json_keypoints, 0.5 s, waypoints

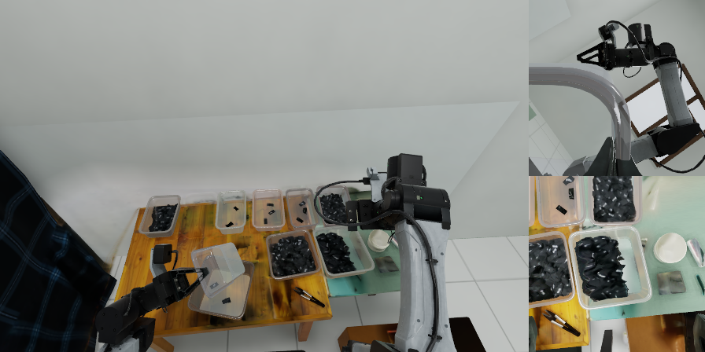R 281 -316 314, 48 -2 -88, -3 -100 0, 98. L 173 90 292, 26 -92 30, -52 13 84, 2. Camera -88 -58 887, 68 0 -74, -4 -100 -3
{"right": {"points": [223.4, -314.1, 419.4, 282.9, -256.9, 314.2, 279.2, -375.0, 314.2]}, "left": {"points": [141.8, 200.6, 256.2, 166.9, 91.9, 301.6, 178.3, 89.0, 283.0]}}

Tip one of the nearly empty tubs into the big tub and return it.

{"right": {"points": [223.4, -314.1, 419.5, 282.9, -256.9, 314.3, 279.2, -375.0, 314.3]}, "left": {"points": [153.9, 184.2, 248.9, 174.8, 68.4, 274.4, 185.2, 68.3, 257.3]}}
